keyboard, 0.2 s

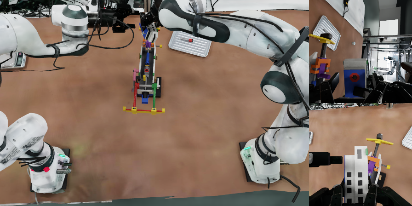R -24 819 765, -37 91 16, 91 33 25, 45. L -80 805 801, 91 32 25, 31 -95 9, 74. Camera 1221, 0 90 43, 100 0 0

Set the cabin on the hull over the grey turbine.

R> a2 j1 x39 L> d9 f6 w2 q1
